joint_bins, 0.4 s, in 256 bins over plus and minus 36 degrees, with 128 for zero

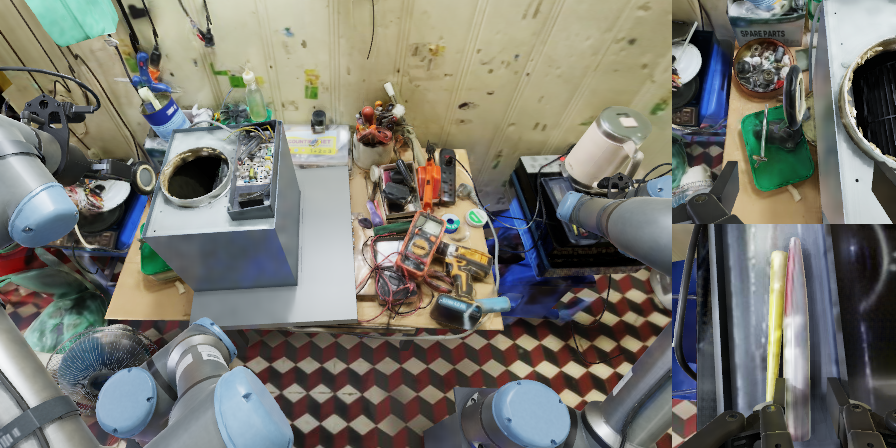R joints -117 -122 -105 -25 99 -27, 555 -763 11, 33 1 -94, 2 -100 0, 30. L joints -44 -53 -110 -85 70 39, 371 441 422, 49 1 -87, 2 -100 0, 87. Camera -108 -33 999, 55 3 -84, 3 -100 -1

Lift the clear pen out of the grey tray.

125 127 130 125 132 117 86 128 128 128 128 128 128 254
